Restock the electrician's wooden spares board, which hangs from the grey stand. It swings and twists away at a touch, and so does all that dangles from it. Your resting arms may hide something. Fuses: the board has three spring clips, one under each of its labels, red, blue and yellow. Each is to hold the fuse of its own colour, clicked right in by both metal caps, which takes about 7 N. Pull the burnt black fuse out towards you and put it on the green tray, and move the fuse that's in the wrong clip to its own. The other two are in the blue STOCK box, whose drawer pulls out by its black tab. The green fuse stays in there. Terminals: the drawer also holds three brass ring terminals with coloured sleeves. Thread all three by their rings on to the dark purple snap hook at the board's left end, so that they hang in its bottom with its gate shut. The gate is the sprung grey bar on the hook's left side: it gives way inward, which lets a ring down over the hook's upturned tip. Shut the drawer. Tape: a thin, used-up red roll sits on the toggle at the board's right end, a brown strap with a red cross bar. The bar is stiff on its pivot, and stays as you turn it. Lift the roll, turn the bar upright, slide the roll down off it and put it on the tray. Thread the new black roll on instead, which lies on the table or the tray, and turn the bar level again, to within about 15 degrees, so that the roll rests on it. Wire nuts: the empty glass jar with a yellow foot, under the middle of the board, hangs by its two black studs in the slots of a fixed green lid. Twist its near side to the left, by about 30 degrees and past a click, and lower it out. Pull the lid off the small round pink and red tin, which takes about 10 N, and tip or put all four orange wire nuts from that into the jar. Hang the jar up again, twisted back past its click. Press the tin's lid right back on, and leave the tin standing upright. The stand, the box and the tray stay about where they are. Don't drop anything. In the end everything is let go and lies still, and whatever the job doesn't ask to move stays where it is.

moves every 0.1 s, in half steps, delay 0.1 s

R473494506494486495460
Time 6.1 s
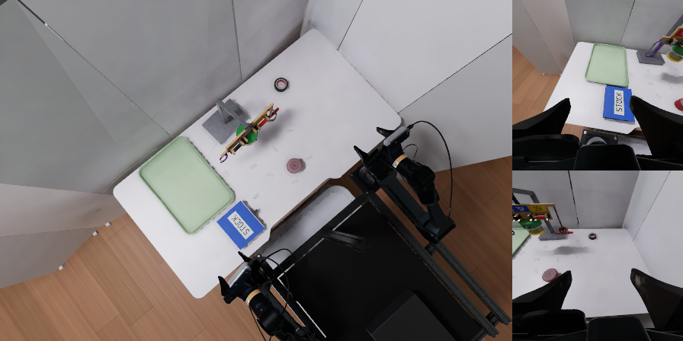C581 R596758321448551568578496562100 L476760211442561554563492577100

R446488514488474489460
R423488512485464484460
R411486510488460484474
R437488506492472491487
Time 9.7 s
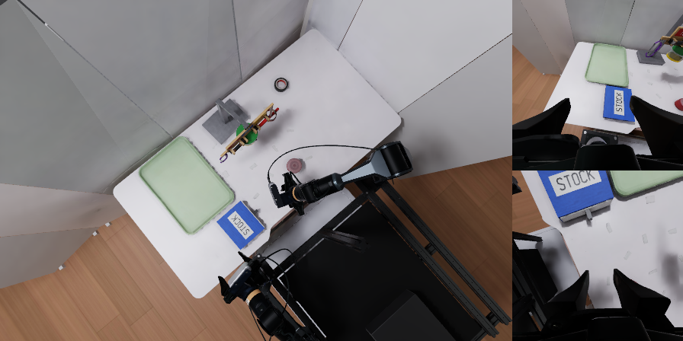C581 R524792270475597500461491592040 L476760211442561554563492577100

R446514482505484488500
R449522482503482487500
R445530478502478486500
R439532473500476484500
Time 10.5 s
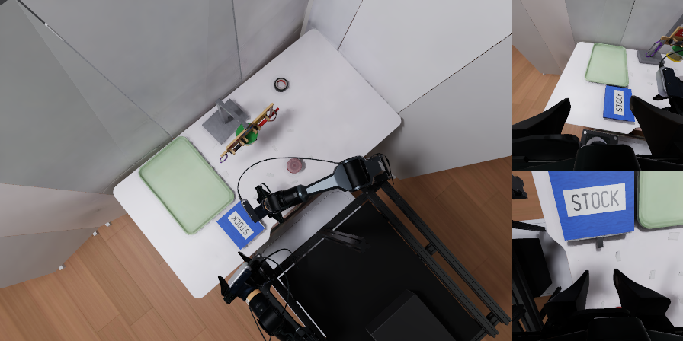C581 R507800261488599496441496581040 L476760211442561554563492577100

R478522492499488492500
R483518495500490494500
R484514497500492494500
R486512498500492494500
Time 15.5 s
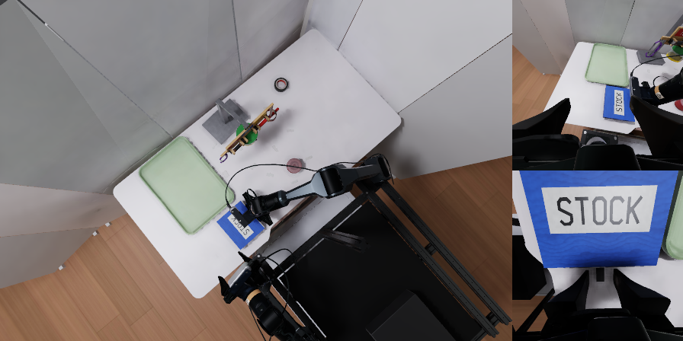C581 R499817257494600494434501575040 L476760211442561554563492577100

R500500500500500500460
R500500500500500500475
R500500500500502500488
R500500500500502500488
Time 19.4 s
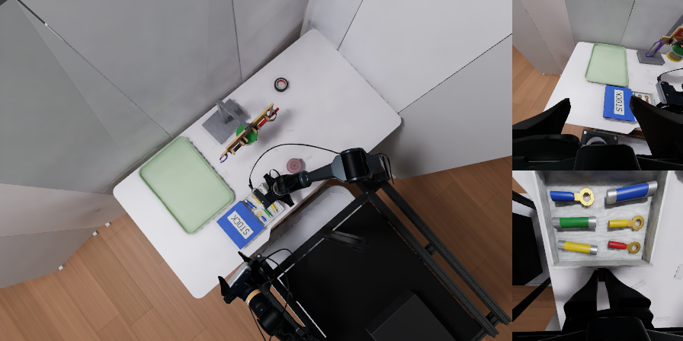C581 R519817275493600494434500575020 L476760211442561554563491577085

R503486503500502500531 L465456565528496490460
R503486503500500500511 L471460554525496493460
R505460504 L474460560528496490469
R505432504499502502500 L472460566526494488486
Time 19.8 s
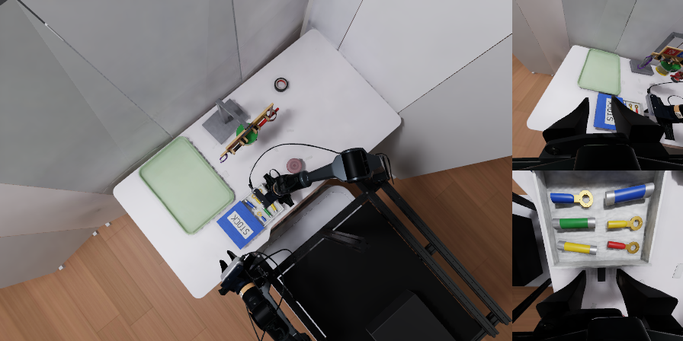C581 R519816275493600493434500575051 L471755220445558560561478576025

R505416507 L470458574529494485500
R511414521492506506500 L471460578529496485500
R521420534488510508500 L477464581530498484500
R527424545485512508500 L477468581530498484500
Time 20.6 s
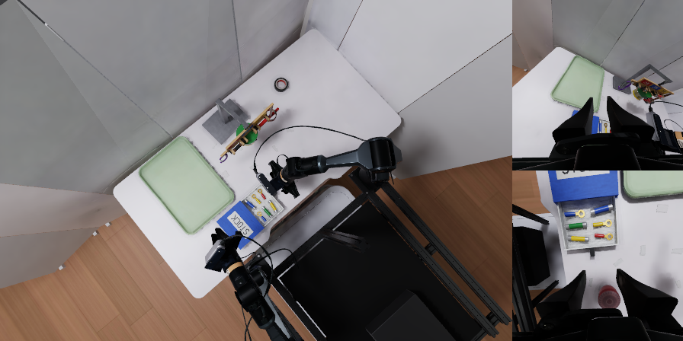C581 R521793283483597485441502581051 L464748240451551571553452570022

R519444530488508508500 L490480560522498487500
R517444526488506508500 L495482560522498484500
R515438529487508512500 L499484565523500483500
R514426533485508514500 L498486572523500483500
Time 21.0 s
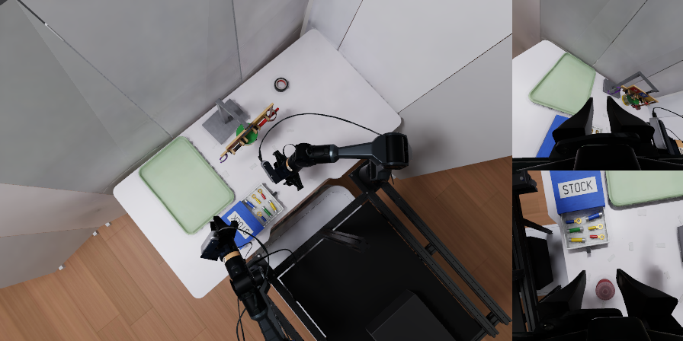C581 R522783289475595480446503584051 L463747250456547576547440565022

R512438526487506512500 L497486561519500487500
R512436526487506512500 L501488562520500483500
R513428530485508514500 L505490568521502482500
R515418534486510517500 L508492576523502480500
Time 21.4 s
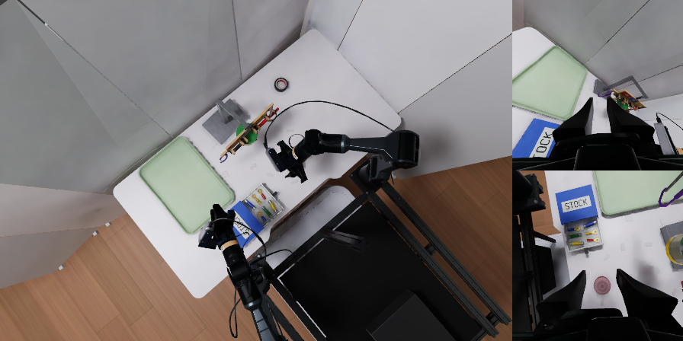C581 R523771296466590474451506587051 L463747262461544581540429558022

R512432526488508514500 L507492562520502483500
R508436531488506514500 L510494562520502480500
R507434538487508515500 L513498564521502479500
R506428548486508519500 L516500573524502476500
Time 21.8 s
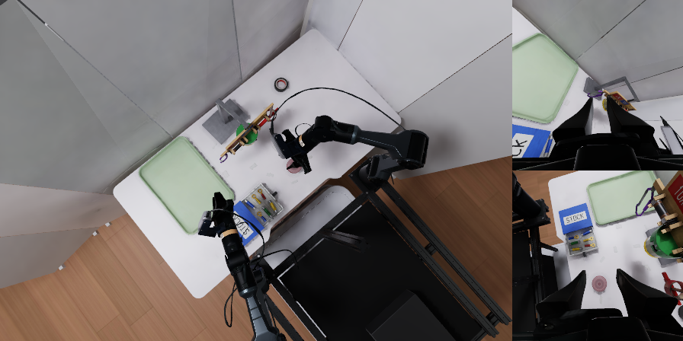C581 R524761302457585470456509589051 L465749272466540585533420551022

R507440535488506516500 L512496559520502480500
R496456544491504516500 L513498552517502480500
R485468556491506516500 L515498550517502480500
R478472571493506517500 L518500556517504480500
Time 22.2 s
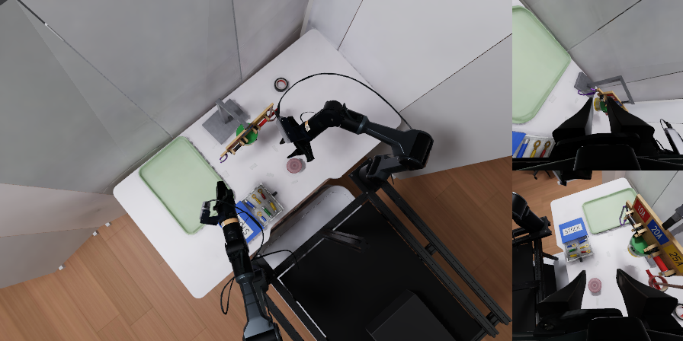C581 R523753310448579469459509591051 L467751279471538588523414545022

R481484555494504513500 L516498546515504486500
R477492554495504514500 L520500547516504485500
R471496560498504517500 L525504551516504482500
R465496570501506520500 L527508558518504476500
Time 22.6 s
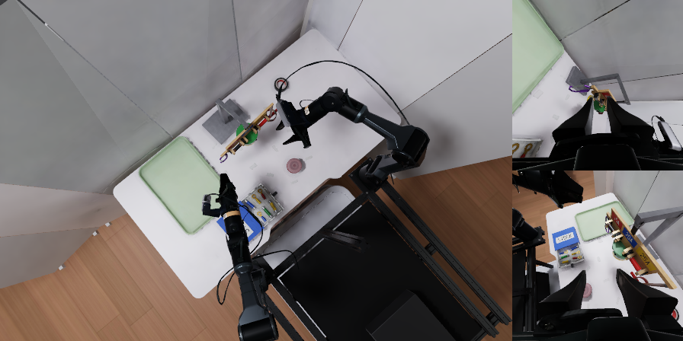C581 R519751322439573469463508592051 L470754288476535591514409539022

R470496559501506517500 L520504547516504479500
R469496563501506517500 L523506544516504479500
R466496569501506520500 L530508545516506479500
R461496578503508521500 L534512549515506476500
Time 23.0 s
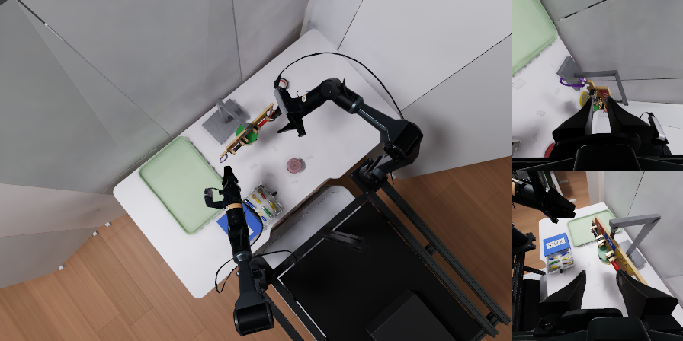C581 R513751333431567472466504594051 L474757294482531593502405532022

R469496563501506517500 L528508541514504481500
R464510548501502511500 L514502523509502489500
R461522532502498507500 L502496510504500495500
R459528525503496505500 L496494502
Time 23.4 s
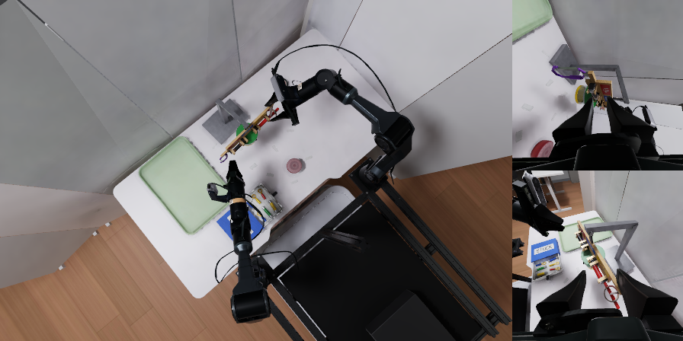C581 R508752342426563474467501595051 L477760298485529595496404528022

R470530513503496500500 L496496502
R479528503503498497500 L497496503
R484524497504498495500 L500494503
R487522494504496495500 L499494502
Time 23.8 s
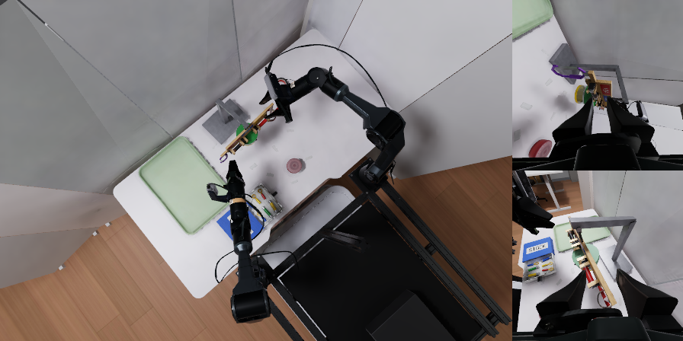C581 R504757345427563474467500594051 L477760298486529595495404528022

R490520494502496494500 L499496502
R491518495502498494500 L499496502
R491518495502498494500 L500494503
R494514495 L499494502
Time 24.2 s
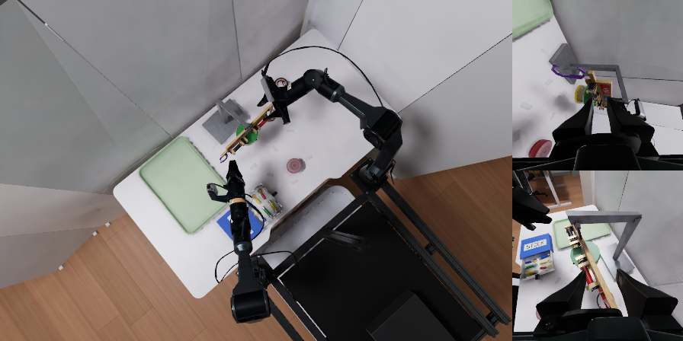C581 R503760344430566474465500594051 L477760298486529595495404528022

R500506494 L499496502
R504500495500498500500 L497496503
R504498495 L499494502
R502500494 L499494502
R504500493 L500496503
R502500494 L499496502
R502500494 L499494502
R502500494 L497494503
R504500493 L500496503
R504500493 L499494502
R502500494 L499494502
R502500494 L497494503
R502500494 L499496502
R502500494 L499494502
R502500494 L500496503
R502508494497500500460 L499496502
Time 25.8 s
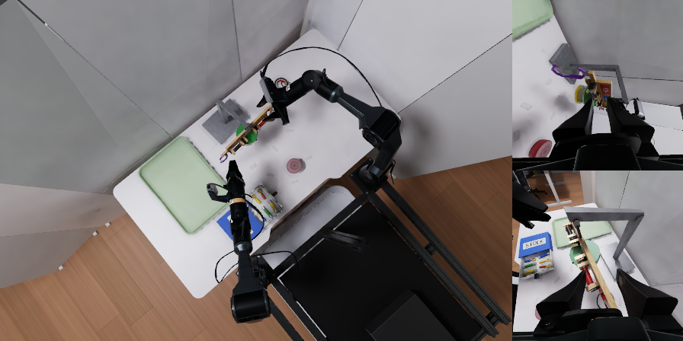C581 R502761344430566474465500593051 L477760298486529595495404528022

R500518497497500500460 L499494502
R500514497497500500463 L497494503
R493504508499506502481 L499496502
R505492497499510504488 L496498523503498503500
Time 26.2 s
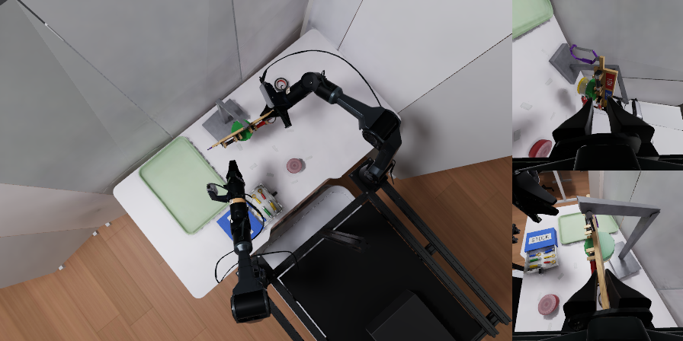C581 R504764340434567468457500590011 L477760298486529595495404528022

R515482486500512506489 L494500540
R514480491500514506491 L493498539
R508482491500526506492 L496500541
R512484484499530504492 L497502540506502500500
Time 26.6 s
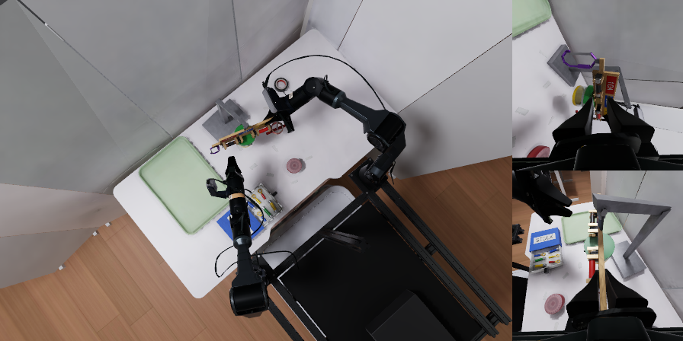C581 R507764336432567471461501592008 L476761303484529594495404529022

R513484482499528504492 L497504537
R511484488500524503492 L498502533
R511484491500520503492 L499500528
R511484491503518503492 L498498527
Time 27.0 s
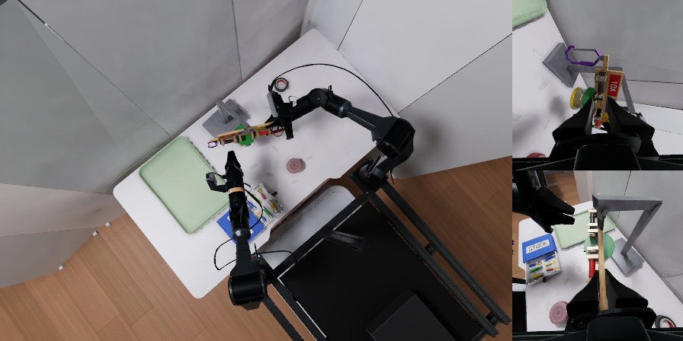C581 R507764333428567481476502597008 L475763308485529595494404528022

R511486494506516502492 L497496524
R512486495506514502492 L499498523
R513486498506510502492 L500496518
R510486501504504501492 L499498510
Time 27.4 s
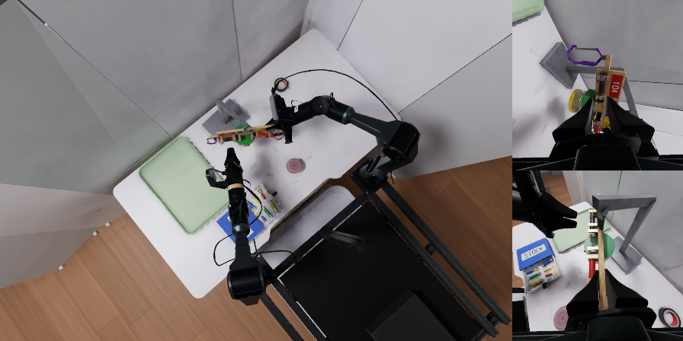C581 R508764331427567487484502599008 L475764311485528595494404528022

R508486507 L500498503502500501500
R508486507 L502496501
R508486507
R506486505
R506486505
R506486505
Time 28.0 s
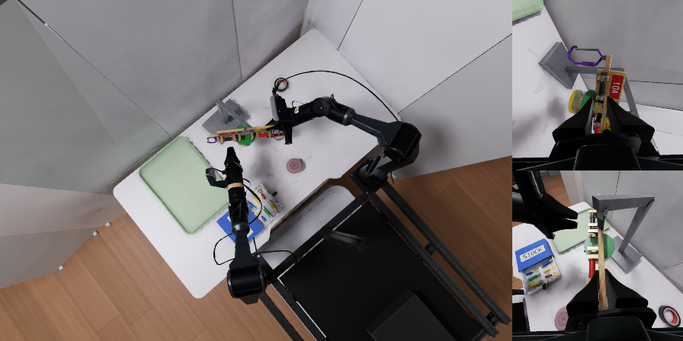C581 R508764331427567488485502599008 L475764311485528595495404528022

R507488504
R507488504
R506486505
R507488504
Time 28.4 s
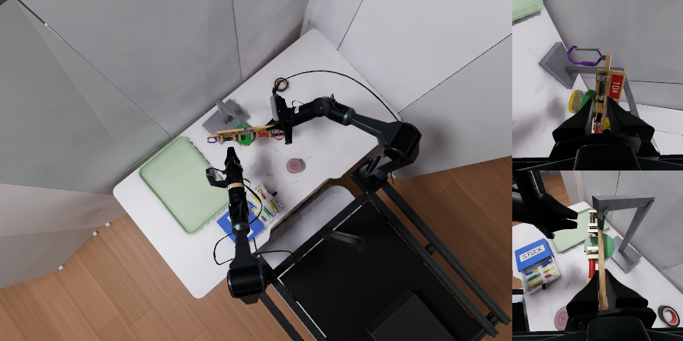C581 R508764331427567488485501599008 L475764311485528595495404528022

R507488504
R506488505
R506488505
R507488504
R507488504
R506492505 L493502520496500507500
R506496505 L487506536494500513500
R506500505 L486510543491500516500
R507500504 L491514529491500511500
R507498504 L493516523492500506500
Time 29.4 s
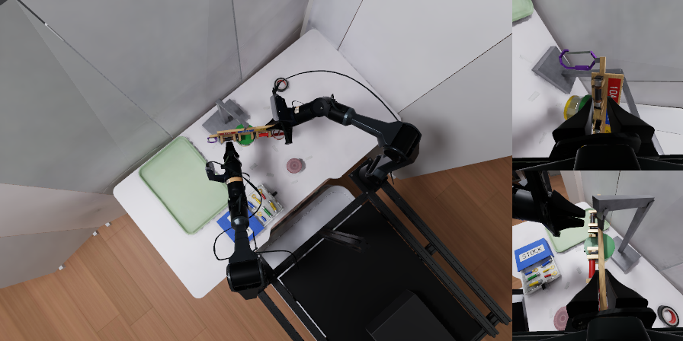C581 R508764331426567488485501599008 L473764317483528595502404529022

R507498504 L494514522495500503500
R507498504 L494514522
R507498504 L496514520
R507498504 L497512519
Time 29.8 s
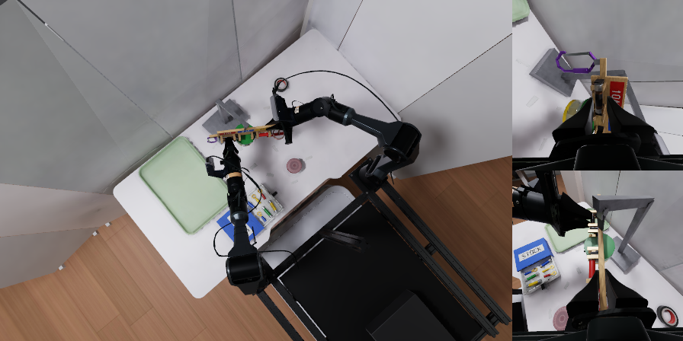C581 R508764331426567488485500599008 L472765321483529594504405530022

R506500502 L495512517
R506498502 L498512514
R506498502 L498508506
R506498502 L497504500497500500500
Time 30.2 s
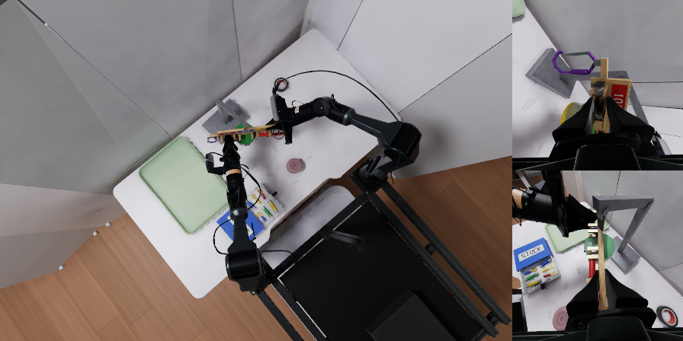C581 R508764331426567488485500599008 L472766323482529594504405530022

R506498502 L498504499
R506498502
R506498502
R506498502
R506498502
R506498502
R506498502
R506500502
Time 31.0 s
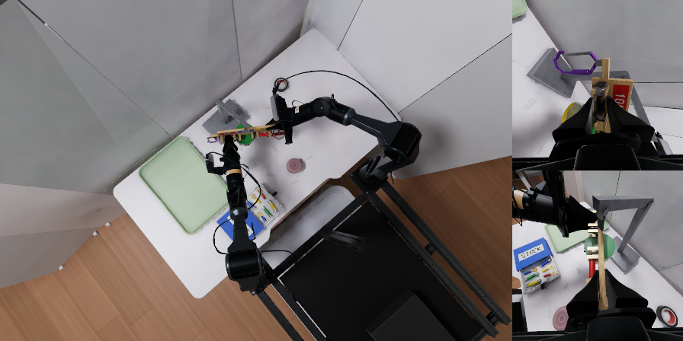C581 R508764331426567489485500599008 L472767323483530594504405531022

R506500502
R506498502
R504498501
R504500501
R504500501
R504498501 L500498500501498498478
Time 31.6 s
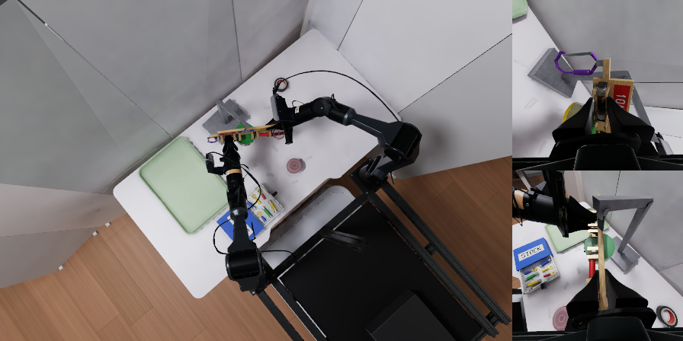C581 R508764332426567489485500599008 L472767323483530594504405531022

R504498501 L500498500501498498478
R504500501 L498502499500500500488
R504500501 L498502499500500500488
R504498501 L498502499500500500488
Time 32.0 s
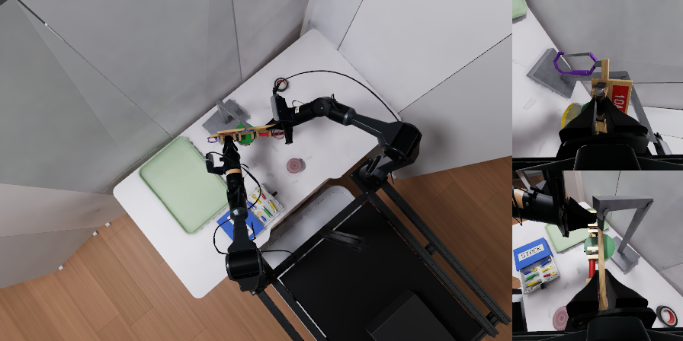C581 R508764332426567489485500599008 L472766323482530594504405531013

R504498501
R504500501
R504500501 L505498483
R504498501 L508496473
R504498501 L509496465503502500490
R503498503 L508496464
R503500503 L505492470
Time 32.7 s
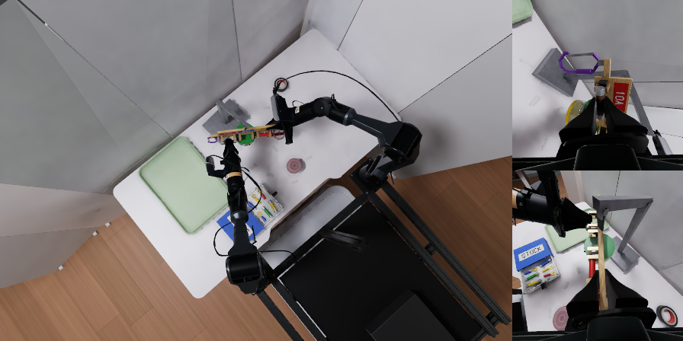C581 R508764331426567489485500599008 L472766319483530594504405531013

R503500503 L503492476
R504498501 L501496477
R503498503 L501496477
R503500503 L500496482
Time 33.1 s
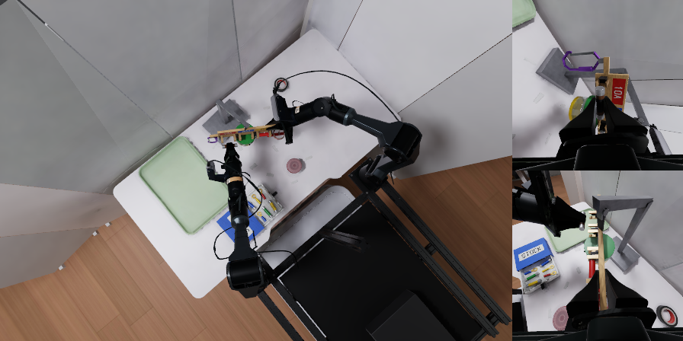C581 R508764331426567489485500599008 L473766315483530594504405531013

R504500501 L499500492501498498490
R504498501 L498502499
R503500503 L498502499
R503498503
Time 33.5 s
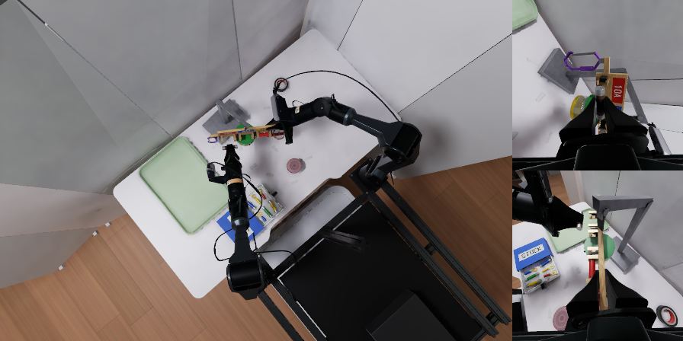C581 R508764331426567489485500599008 L473766315483529594504405531013

R504500501
R504500501
R503498503
R503500503
R503500503 L500504497
R503500503 L500506497
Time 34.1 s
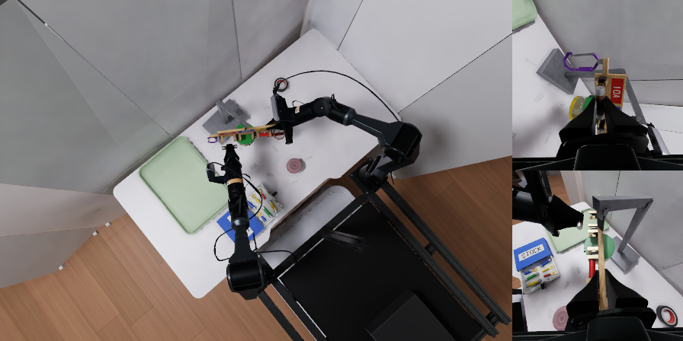C581 R508764331426567489485500599008 L473765315483529594504405530013

R503498503 L500506497
R504498501 L501504498
R503498503 L501504498
R503500503 L501506498
R503500503 L498504499
R503498503 L487512473490496502490
R503498503 L472522447480492504490
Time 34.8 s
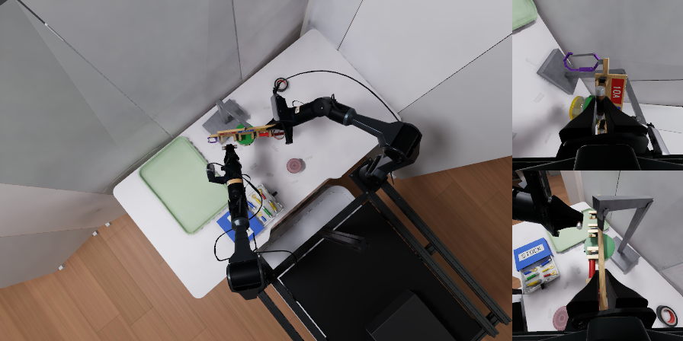C581 R508764331426567489485500599008 L473765314482529594504405530013

R504500501 L469522441480492504490
R504498501 L456534456475490505490
R503500503 L444548473472490505490
R503500503 L445550481471490506490
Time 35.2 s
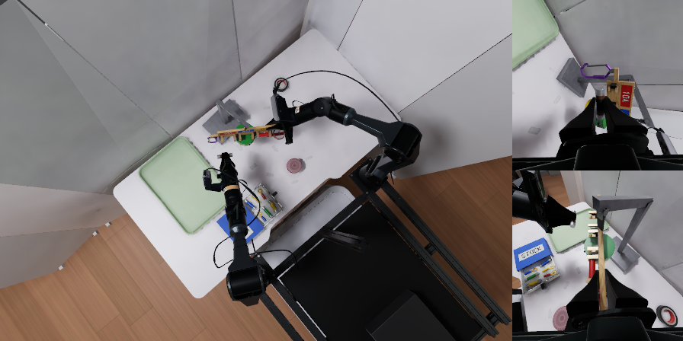C581 R508764331426567489485500599008 L468769307477538590505409540013

R503498503 L442552478469490505490
R504500501 L440552474468492504490
R504500501 L444550473469492502490
R503498503 L445550465467494501490
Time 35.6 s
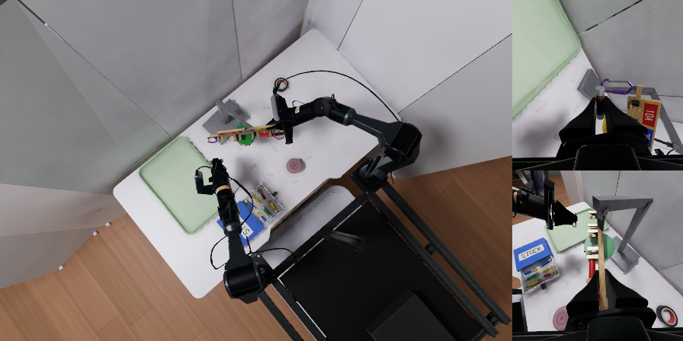C581 R508764331426567489485500599008 L457779302470553579504418557013

R503500503 L446552461465496501490
R503500503 L448550460466494499490
R504498501 L453552454464496498490
R503498503 L453552448466496497490
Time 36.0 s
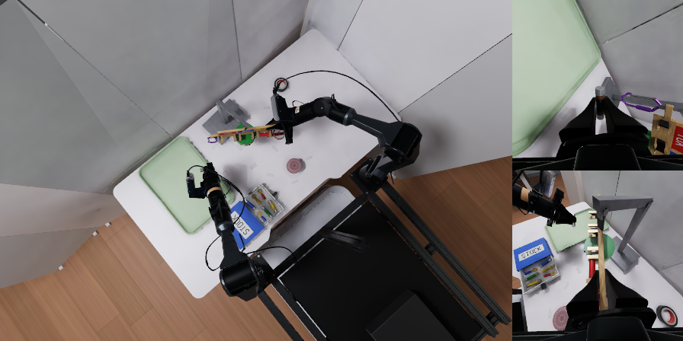C581 R508764331426567489485500599008 L449786296468565569503428569013

R503500503 L454552446466496494490
R504498501 L456552441464498492490
R504500501 L459550438463500491490
R503500503 L471536454474500490490
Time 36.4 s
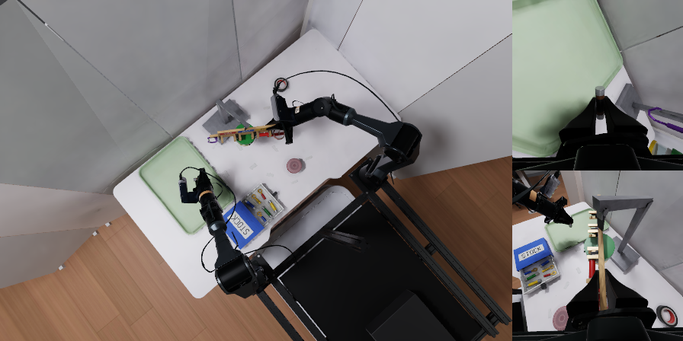C581 R508764331426567489485500599008 L441795286469579552499444583013

R503498503 L475534449474498488490
R504498501 L475538441472500486490
R503500503 L476536442472500486490
R503500503 L482536436470502482490
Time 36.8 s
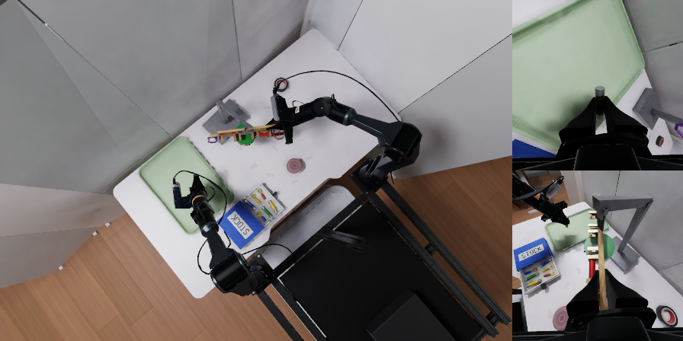C581 R508764331426567489485500599008 L436801277474588540495457590013

R503500503 L485534429470500479490
R504500501 L489530437475502480490
R503498503 L494528431473502476490
R503498503 L497528428473502473490
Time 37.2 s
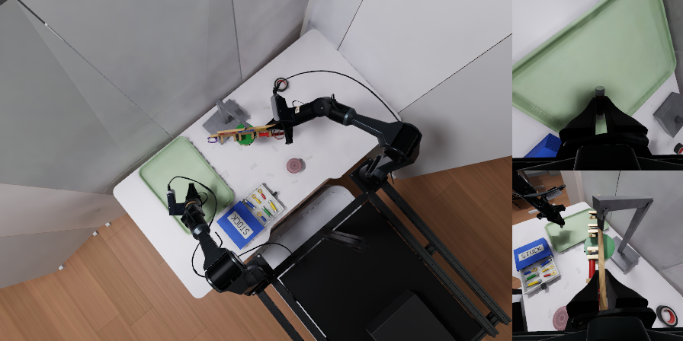C581 R508764331426567489485500599008 L434806267482594529493470595013

R503498503 L500522436479502476490
R503500503 L504528447482502479490
R503498503 L504530459487502481490
R504498501 L505532464489502482490
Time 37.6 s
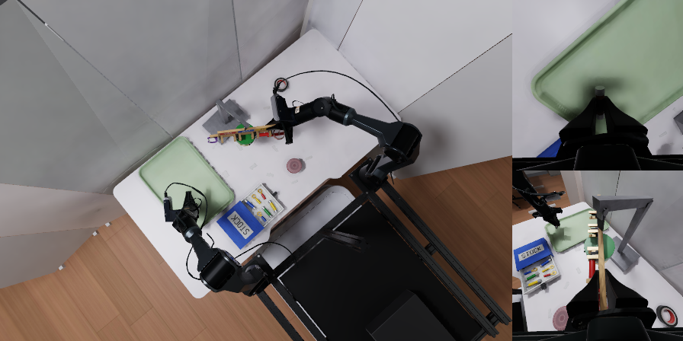C581 R508764331426567489485500599008 L433811257494598517492482598013

R504500501 L504520477492500488490
R503500503 L506518487495500493490
R503500503 L505518494
R503500503 L505522494
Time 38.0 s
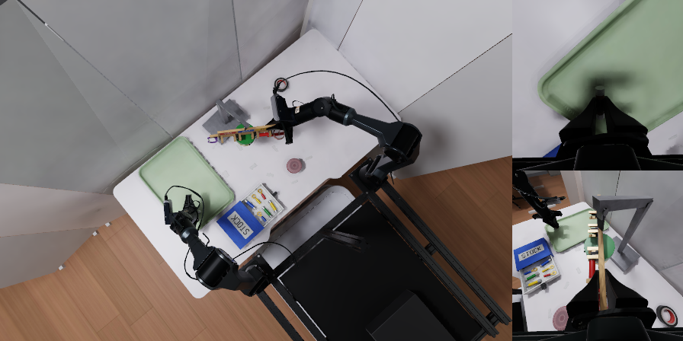C581 R508764331426567489485500599008 L433814255498599515492485599013

R504500501 L505522494
R503498503 L508522491
R503500503 L508520491
R503500503 L507510495
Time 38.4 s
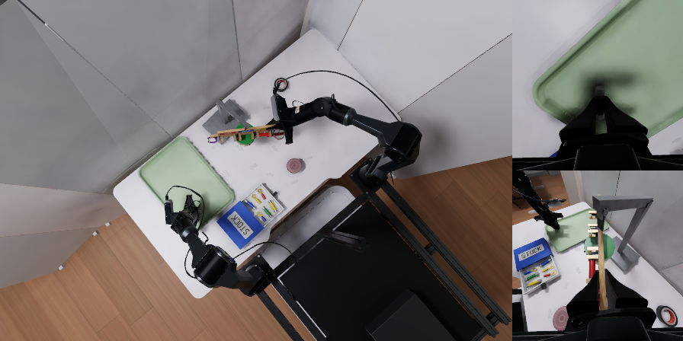C581 R508764331426567489485500599008 L433817255498599515492485599013

R504500501 L504500498
R503498503 L504498498
R503500503 L504498498
R503500503 L504498498
R504498501 L504498498
R503500503 L504498498
R503500503 L504498498
R503498503
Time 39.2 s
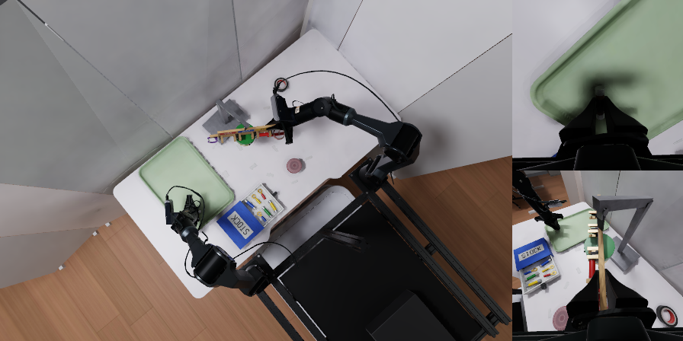C581 R508764331426567489485500599008 L433817255498599515492485599013

R504498501
R503500503
R503500503
R503500503
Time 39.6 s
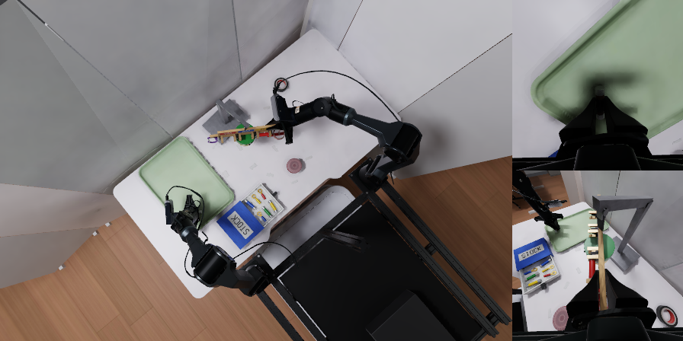C581 R508764331426567489485500599008 L433817254499599514491485599013

R503500503
R503498503
R504498501 L500496500502500501514
R504500501 L503492500502498501510
R503500503 L506450502500502503506
R503498503 L512410505499506504500
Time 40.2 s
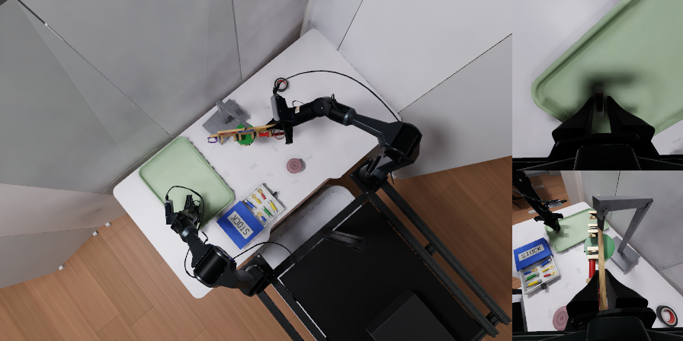C581 R508764331426567489485500599008 L433816255498599515491485598022

R504498501 L540426503495516503500
R503500503 L567460503492524501500
R503500503 L585490500490528499500
R504500501 L592502501490532499500
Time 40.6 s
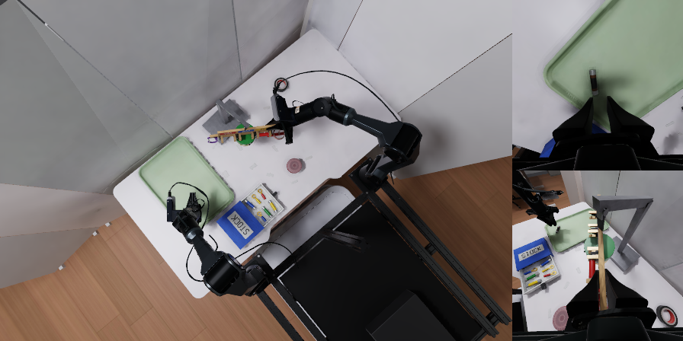C581 R508764331426567489485500599008 L441805256498599512502488599022

R503500503 L593502507492534503500
R503500503 L577502509495528503500
R503498503 L577502503493528502500
R504500501 L581502499490528502500
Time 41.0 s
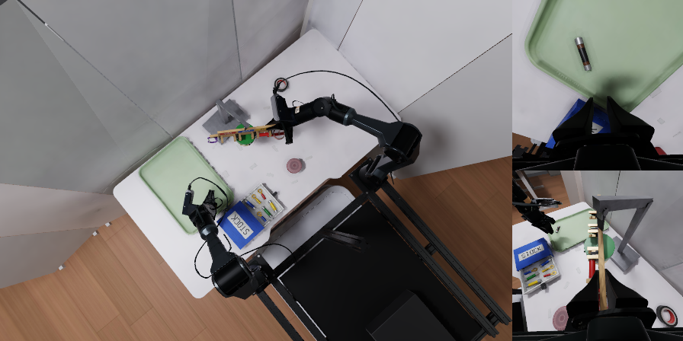C581 R508764331426567489485500599008 L454805258499600509517492598022

R503500503 L582504497490528502500
R503500503 L584504499490528502500
R504500501 L586502498490530502500
R504500501 L579502500490528502500
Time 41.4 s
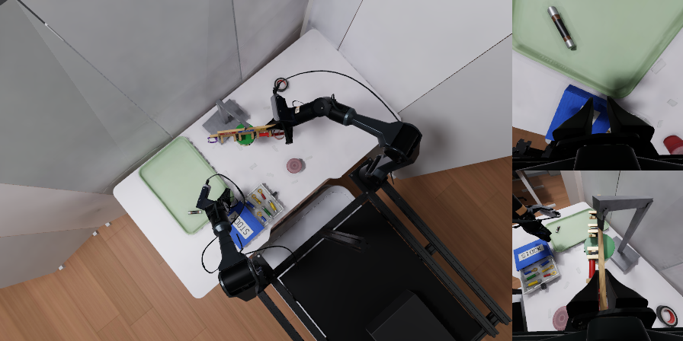C581 R508764331426567489485500599008 L468805260499600504535496593022

R503498503 L580502503490528502500
R503500503 L577504506490528502500
R503500503 L573504508492528501500
R503498503 L547504504494518500500
